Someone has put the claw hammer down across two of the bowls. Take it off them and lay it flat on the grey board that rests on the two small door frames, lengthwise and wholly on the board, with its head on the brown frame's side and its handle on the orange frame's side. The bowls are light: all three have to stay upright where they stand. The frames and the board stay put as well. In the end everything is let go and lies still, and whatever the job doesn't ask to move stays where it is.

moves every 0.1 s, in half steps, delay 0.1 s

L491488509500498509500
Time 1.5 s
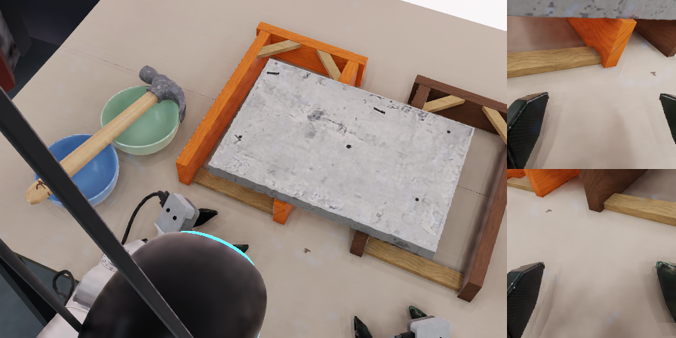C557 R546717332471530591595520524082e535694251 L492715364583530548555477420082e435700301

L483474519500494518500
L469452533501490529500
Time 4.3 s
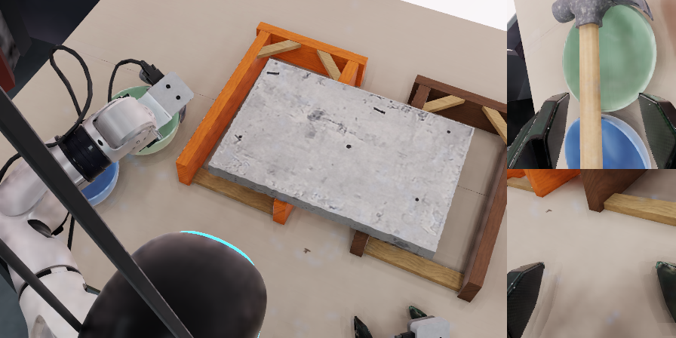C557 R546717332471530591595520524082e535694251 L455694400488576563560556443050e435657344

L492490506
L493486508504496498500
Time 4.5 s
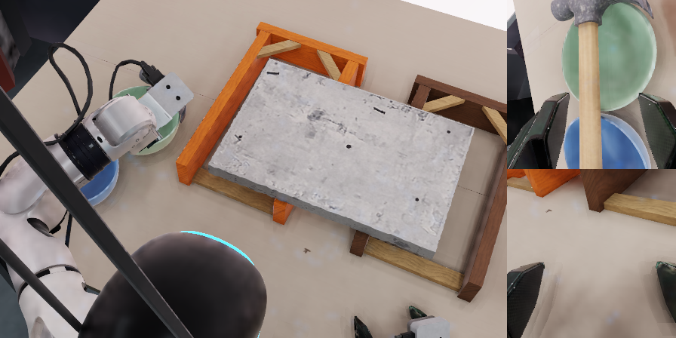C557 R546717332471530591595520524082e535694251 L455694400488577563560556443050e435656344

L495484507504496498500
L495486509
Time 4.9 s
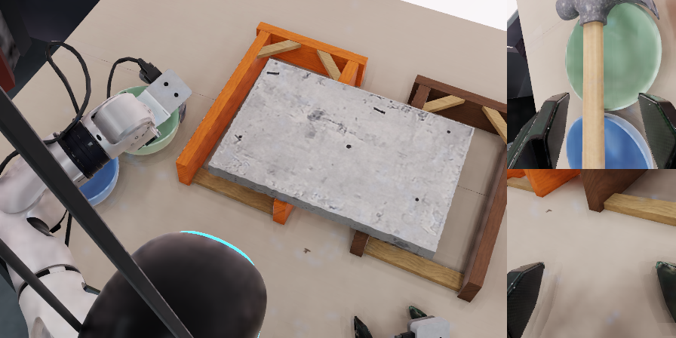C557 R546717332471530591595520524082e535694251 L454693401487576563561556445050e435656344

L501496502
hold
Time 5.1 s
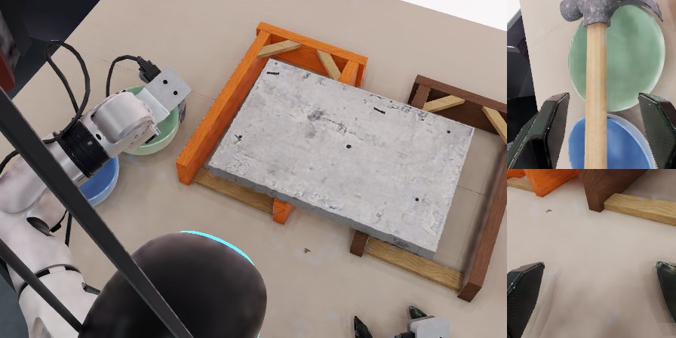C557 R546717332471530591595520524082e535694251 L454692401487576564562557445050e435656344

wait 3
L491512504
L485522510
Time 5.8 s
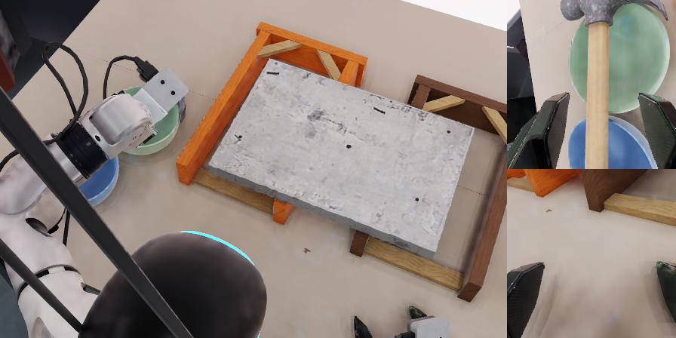C557 R546717332471530591595520524082e535694251 L453694402488576564562556445050e435656343

L472548529
L475548532
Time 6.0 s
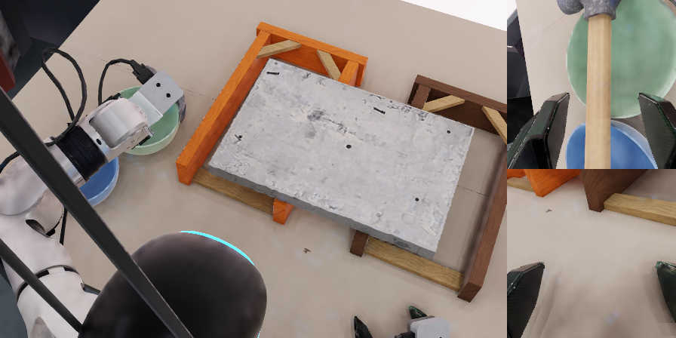C557 R546717332471530591595520524082e535694251 L451698404488576564562556445050e434657343

L482540531501502502492
L487536528501502502492
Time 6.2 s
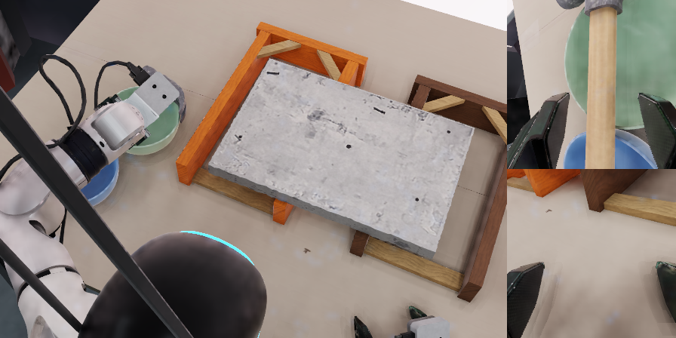C557 R546717332471530591595520524082e535694251 L449702407488576564562556445048e435659343

L490526520501500502495
L491520513
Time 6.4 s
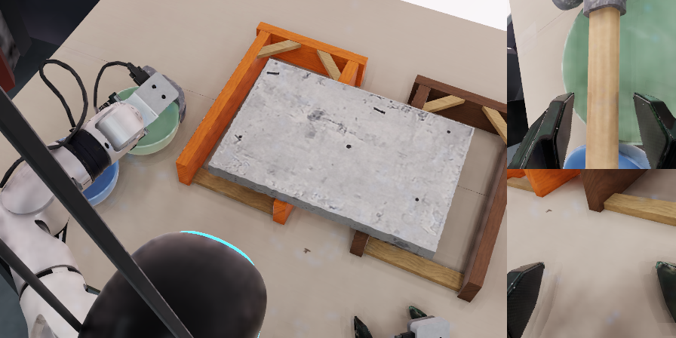C557 R546717332471530591595520524082e535694251 L449705410488576564562556445043e436660344

L492512506
L495508503
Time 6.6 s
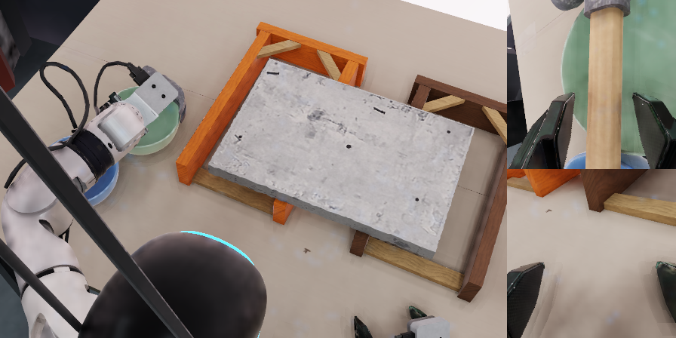C557 R546717332471530591595520524082e535694251 L448706411488575565562557446042e437660344

L497506499498500501460
L499506498498500501460
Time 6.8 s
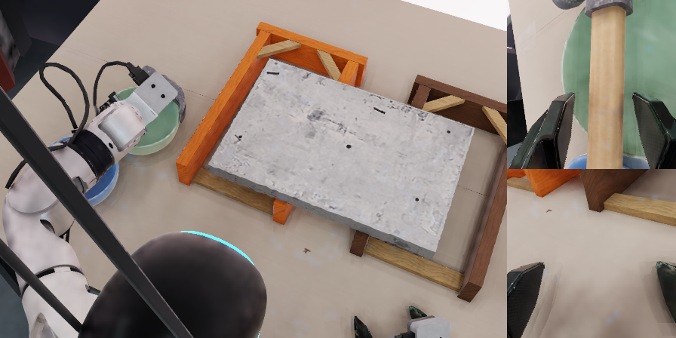C557 R546717332471530591595520524082e535694251 L448706411488575565562557446034e437661344

L499504498498500501474
L497504499498500501476
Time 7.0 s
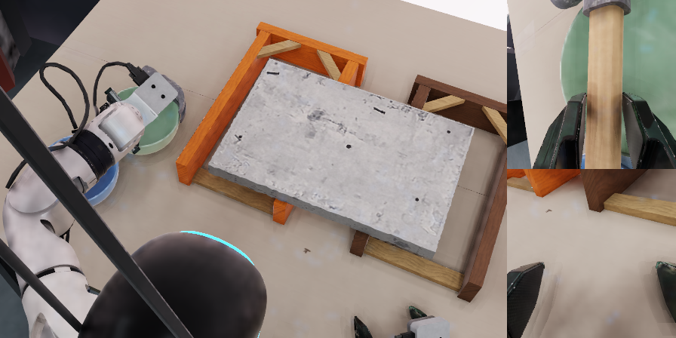C557 R546717332471530591595520524082e535694251 L448706411488576564562556446025e437661344

L497502499500500500476
L497502499501500502476
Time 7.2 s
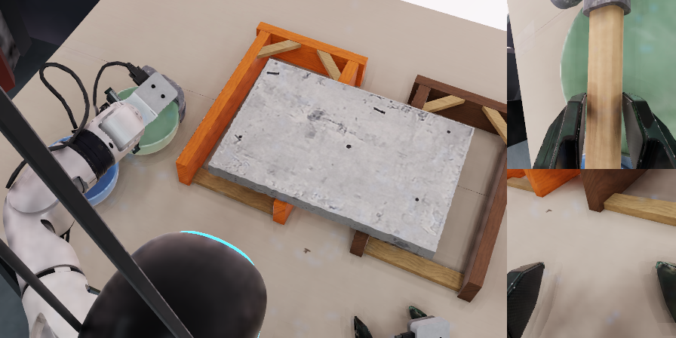C557 R546717332471530591595520524082e535694251 L448706411488576564562556446025e437661344

L499488498
L496472497
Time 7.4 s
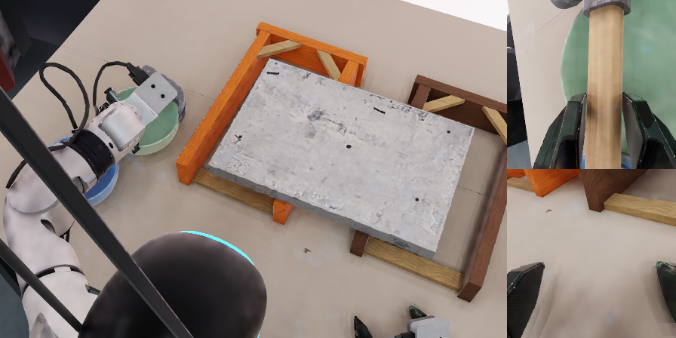C557 R546717332471530591595520524082e535694251 L448706411488575565562556446025e437661344

L501450497
L507430501
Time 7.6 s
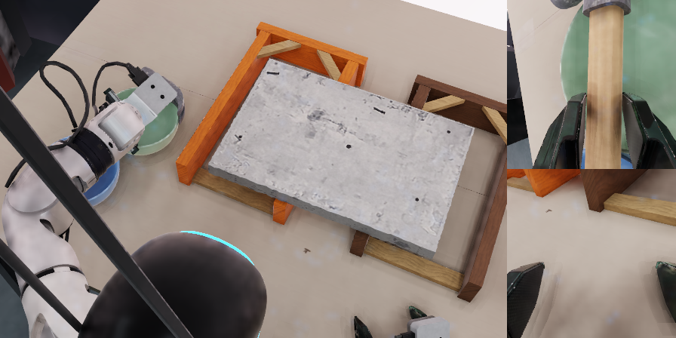C557 R546717332471530591595520524082e535694251 L447706410487577562562556445025e437660344

L522418505506502499490
L528418502508502498490
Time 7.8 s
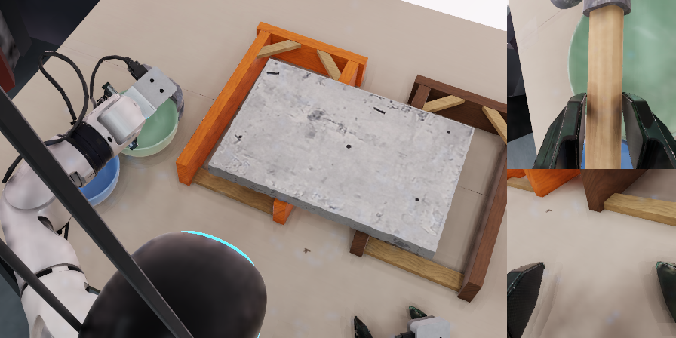C557 R546717332471530591595520524082e535694251 L448701409487578561562555444025e437657345

L527434500506500499490
L527448500506500499490
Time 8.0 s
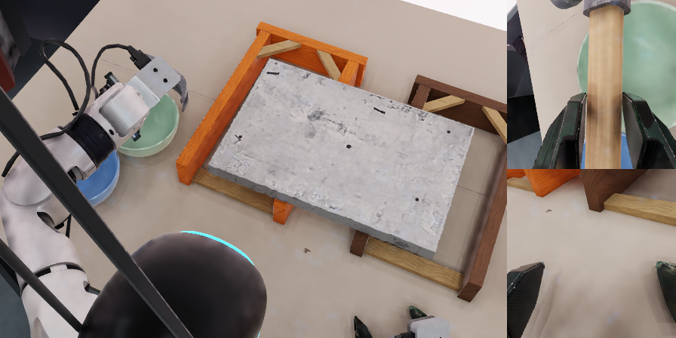C557 R546717332471530591595520524082e535694251 L450695409487578561562555444025e438655345

L520462504506500499490
L510470506509502500490
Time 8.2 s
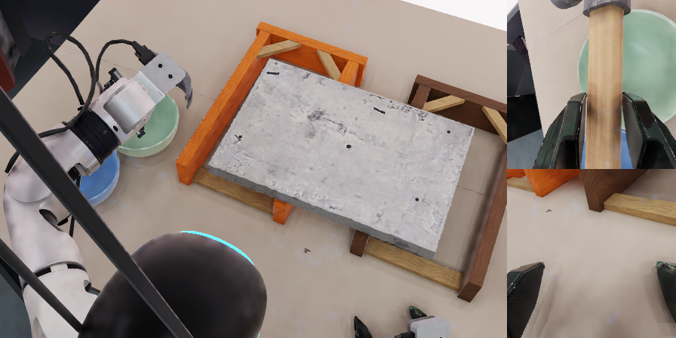C557 R546717332471530591595520524082e535694251 L452693408486578561562554444025e439653345

L506474508509502500490
L505476511510502497490
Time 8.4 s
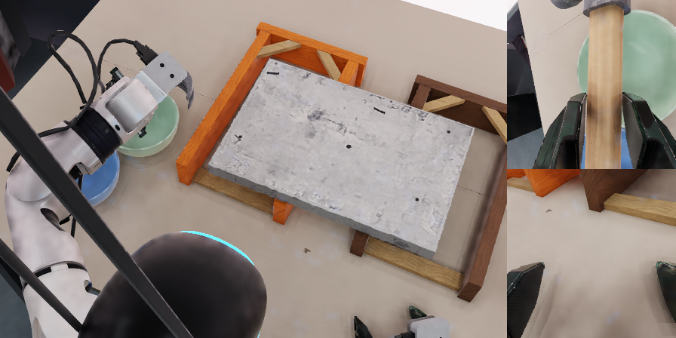C557 R546717332471530591595520524082e535694251 L452693407486578561562555444025e440653346

L505476511510500497490
L506476513510502497490
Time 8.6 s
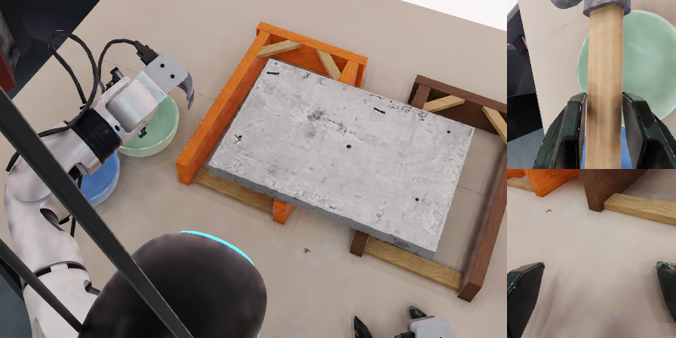C557 R546717332471530591595520524082e535694251 L452692408486578561562555444025e440653346

L504480509508502498490
L505486506
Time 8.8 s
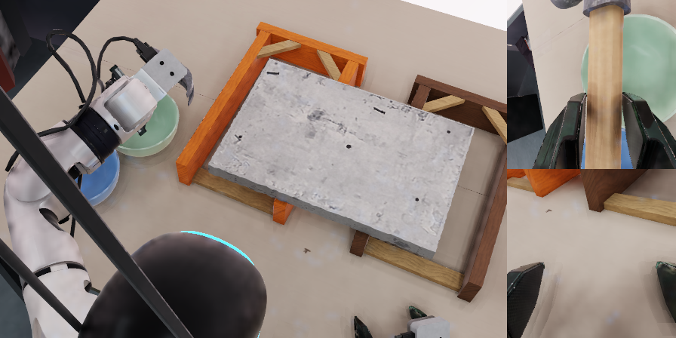C557 R546717332471530591595520524082e535694251 L452692408486577562562555445025e440653346

L502492504
L499494503
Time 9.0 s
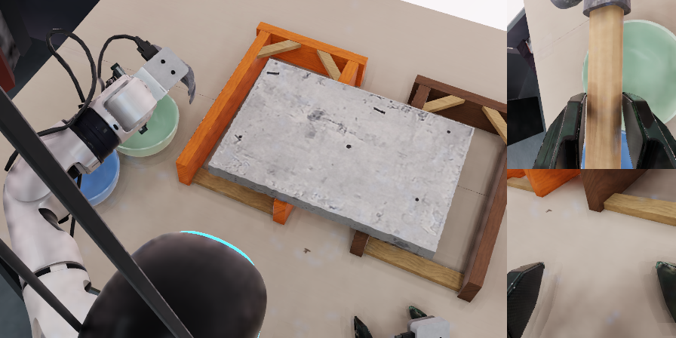C557 R546717332471530591595520524082e535694251 L453691409487576563562556445025e439653345

L499496503
hold
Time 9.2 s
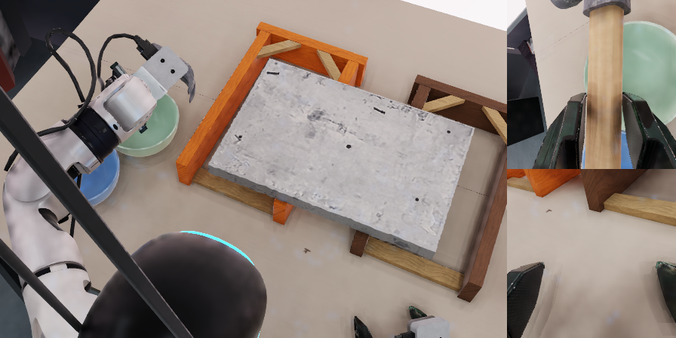C557 R546717332471530591595520524082e535694251 L453690409487576564562556445025e439653345

hold
hold
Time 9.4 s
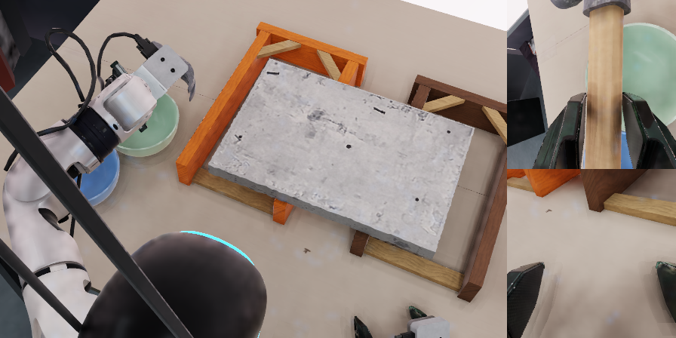C557 R546717332471530591595520524082e535694251 L453690409487576564562557445025e439653345

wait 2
L519502493500506500490
L540500487500516500490
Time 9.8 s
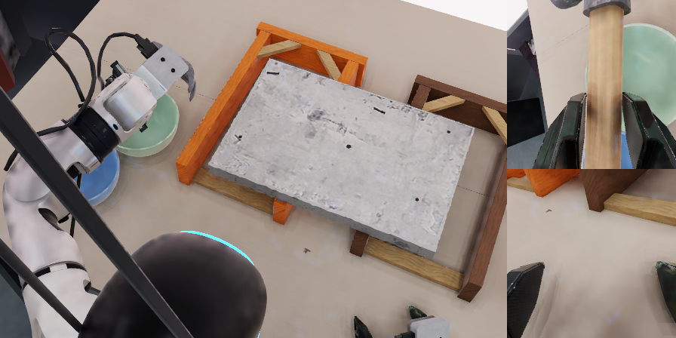C557 R546717332471530591595520524082e535694251 L453690409488576564562557445025e439653345

L567500479498526501490
L584504471497532499490
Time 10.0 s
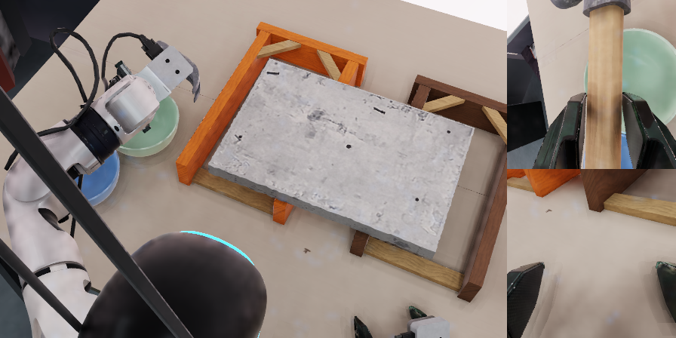C557 R546717332471530591595520524082e535694251 L455689409489575565560558444025e439653345

L576502472497528499490
L576500474499528498490
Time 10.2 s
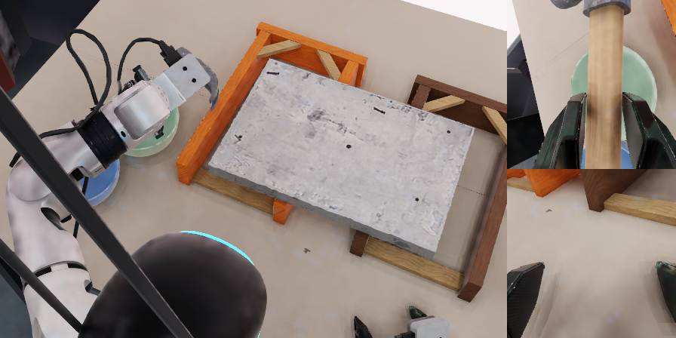C557 R546717332471530591595520524082e535694251 L462689406495576565554557438025e440653346

L578500473499530498490
L580498472499530498490
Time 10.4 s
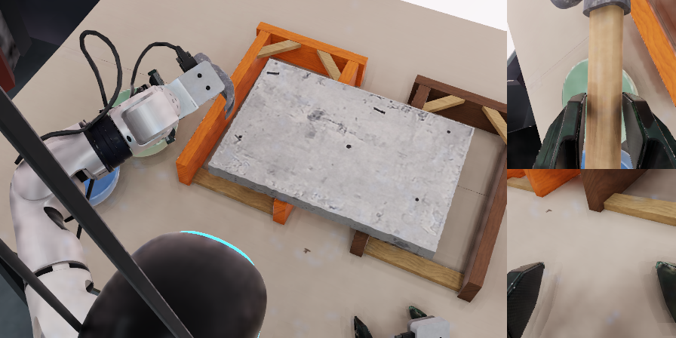C557 R546717332471530591595520524082e535694251 L469690404502576565548557433025e441653346

L583498473499532498490
L584500473497532499490
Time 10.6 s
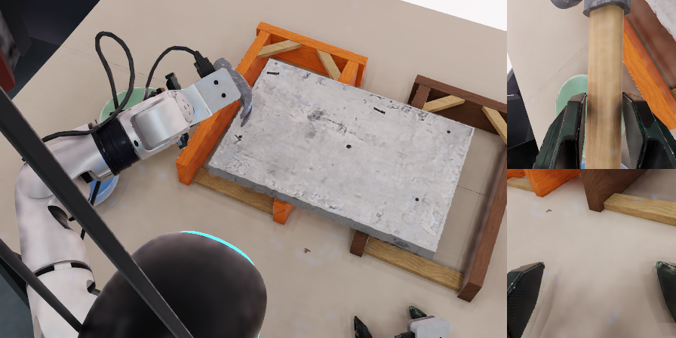C557 R546717332471530591595520524082e535694251 L476689402508576565542557429025e443653347

L578500473500532500490
L579498475500532500490
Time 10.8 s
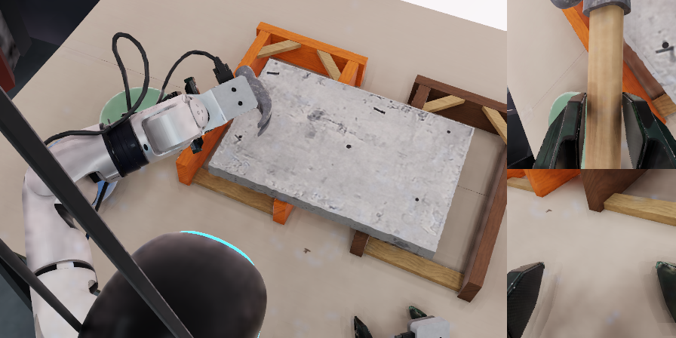C557 R546717332471530591595520524082e535694251 L483690399514576563535556425025e445653347

L579498475502532499490
L579498475502530499490
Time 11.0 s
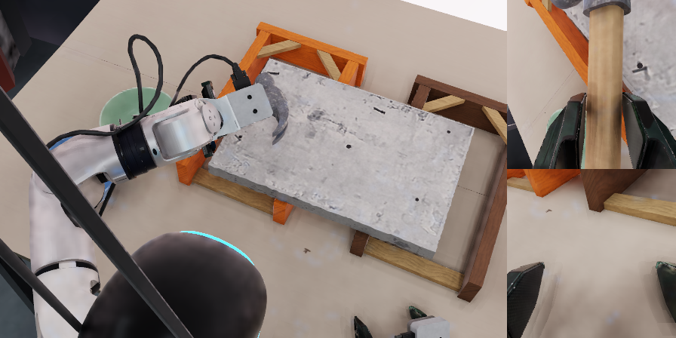C557 R546717332471530591595520524082e535694251 L490690397520576561528556422025e447652348

L579500475502530499490
L580500472500530500490
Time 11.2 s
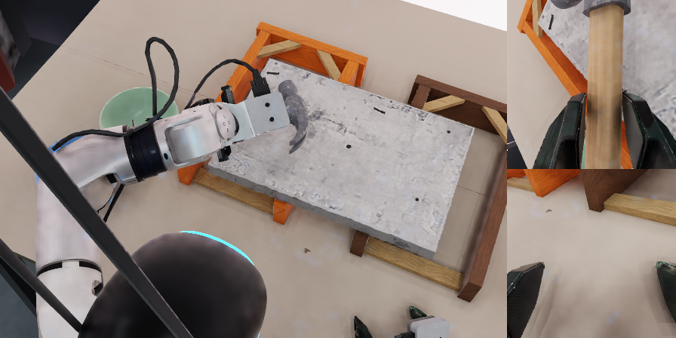C557 R546717332471530591595520524082e535694251 L497690395526576560520556420025e450652348

L577498476500530500490
L574498478502528499490
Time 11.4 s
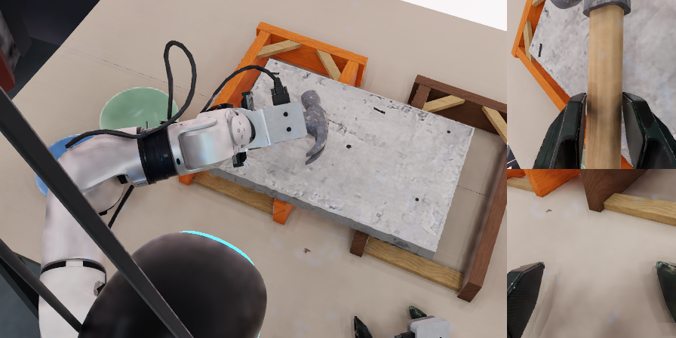C557 R546717332471530591595520524082e535694251 L502690393530576557514556418025e453652348

L575500480502528499490
L575500477499528498490
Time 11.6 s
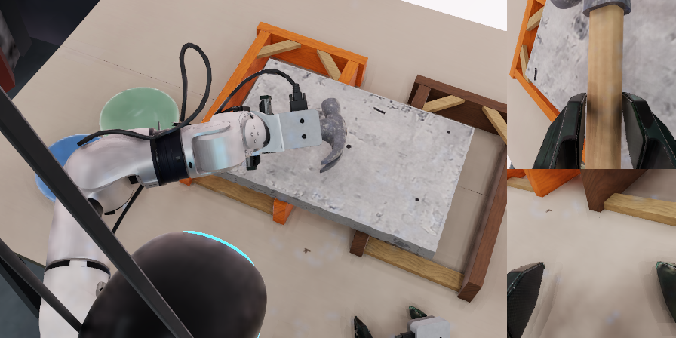C557 R546717332471530591595520524082e535694251 L510690390536576554505556417025e457652348

L578500478501530497490
L577500480501530497490
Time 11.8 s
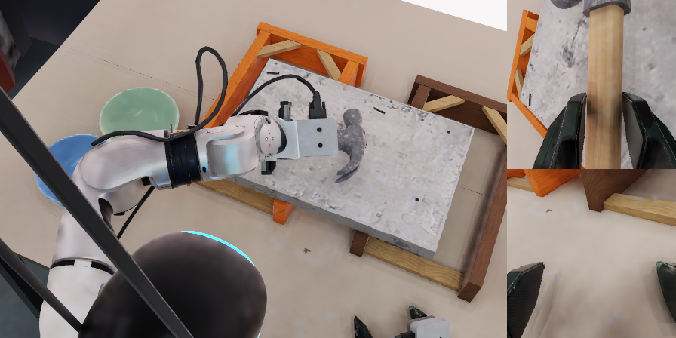C557 R546717332471530591595520524082e535694251 L516691388540577550499555417025e459652348

L573500480502528499490
L575498480502528499490
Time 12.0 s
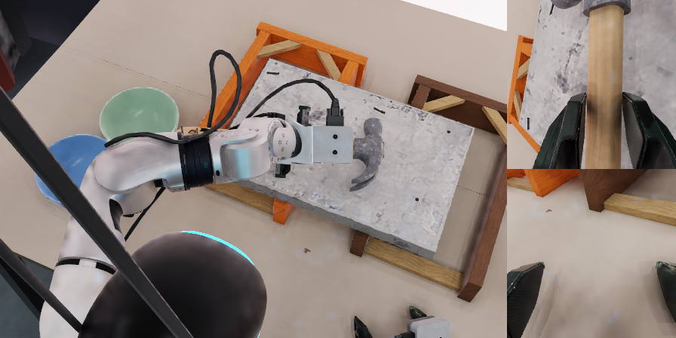C557 R546717332471530591595520524082e535694251 L524692386546576545489555417025e464652348

L573498480502528499490
L567498483499526498490
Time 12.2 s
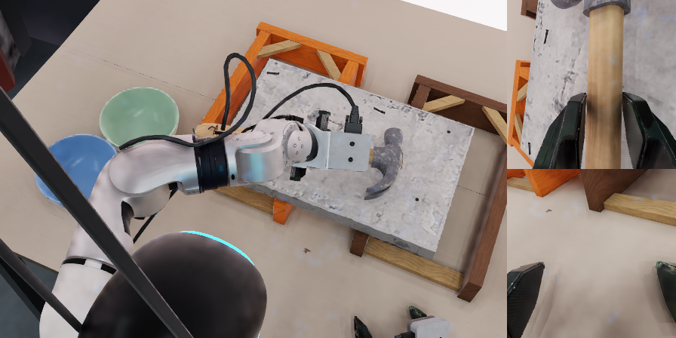C557 R546717332471530591595520524082e535694251 L531692383550576541482556419025e468652347

L545496492501516497490
L531502496501510497490
